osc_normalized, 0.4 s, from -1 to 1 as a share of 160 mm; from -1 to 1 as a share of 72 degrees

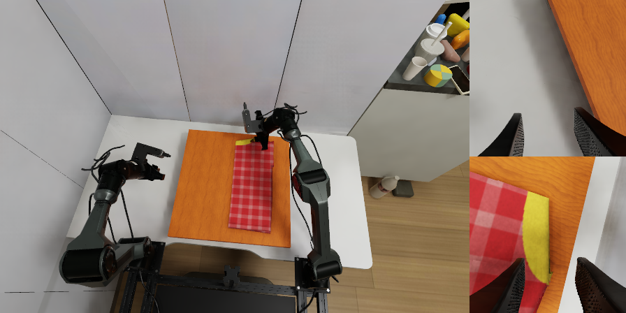R 501 -50 148, 16 43 -89, 92 25 29, 39. L 272 312 214, 46 -12 -88, -24 -97 0, 40. Camera -104 -17 1090, 47 3 -88, 10 -99 2

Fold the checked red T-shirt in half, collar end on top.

[-0.007, -0.001, 0.000, 0.001, -0.001, -0.002, 0.19, 0.000, 0.000, 0.000, 0.000, 0.000, 0.000, 0.19]
